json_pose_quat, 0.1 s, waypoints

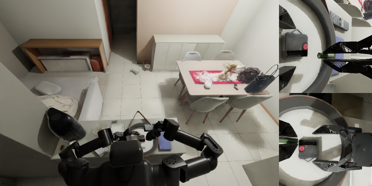R 308 -162 86, -5 40 -92, 100 10 -1, 13. L 323 -96 28, 7 -83 -56, -100 -9 0, 79. Camera -75 -50 1149, 65 -4 -76, -4 -100 2
{"right": {"position": [0.308, -0.162, 0.086], "rotation": [0.153, -0.658, -0.725, -0.133], "gripper": 0.013}, "left": {"position": [0.323, -0.096, 0.028], "rotation": [0.317, 0.649, -0.597, 0.348], "gripper": 0.079}}

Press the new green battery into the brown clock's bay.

{"right": {"position": [0.308, -0.162, 0.087], "rotation": [0.153, -0.657, -0.726, -0.134], "gripper": 0.000}, "left": {"position": [0.323, -0.096, 0.024], "rotation": [0.317, 0.650, -0.597, 0.347], "gripper": 0.078}}
